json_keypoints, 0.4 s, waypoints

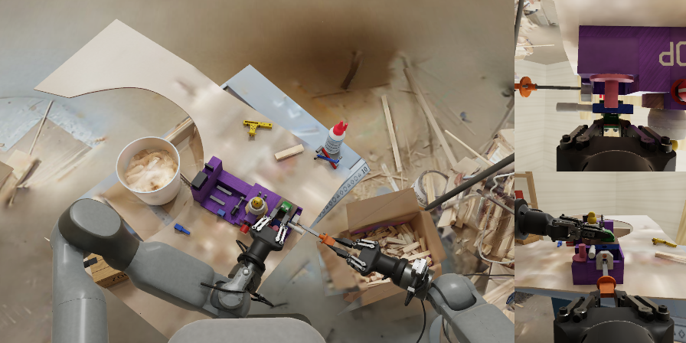R 376 -261 50, 50 80 -32, 85 -53 0, 22. L 459 -136 100, 84 -51 -18, 52 85 1, 22. Camera 70 -43 1113, 44 -2 -90, -3 -100 1
{"right": {"points": [315.7, -357.1, 88.0, 358.6, -249.7, 49.8, 393.9, -271.8, 49.8]}, "left": {"points": [358.3, -74.6, 121.6, 469.9, -118.5, 100.2, 448.1, -154.1, 99.9]}}

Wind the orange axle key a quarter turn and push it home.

{"right": {"points": [315.8, -357.1, 88.0, 367.7, -255.4, 49.7, 384.6, -266.1, 49.7]}, "left": {"points": [357.5, -74.4, 113.9, 463.2, -127.7, 91.9, 452.7, -144.7, 91.7]}}
